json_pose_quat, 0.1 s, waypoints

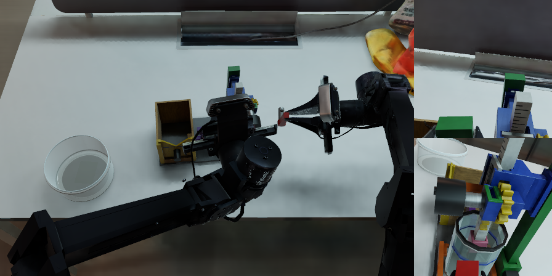R 468 -158 172, 3 97 -23, 97 2 24, 12. L 410 -4 268, 96 25 -14, 26 -96 5, 18. Camera -4 -5 852, 51 4 -86, 6 -100 0
{"right": {"position": [0.468, -0.158, 0.172], "rotation": [0.373, -0.493, -0.611, -0.495], "gripper": 0.012}, "left": {"position": [0.410, -0.004, 0.268], "rotation": [0.066, -0.745, -0.117, -0.653], "gripper": 0.018}}

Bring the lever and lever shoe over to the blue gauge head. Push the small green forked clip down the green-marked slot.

{"right": {"position": [0.472, -0.152, 0.183], "rotation": [0.399, -0.467, -0.581, -0.534], "gripper": 0.000}, "left": {"position": [0.428, -0.036, 0.279], "rotation": [0.067, -0.718, -0.092, -0.686], "gripper": 0.000}}
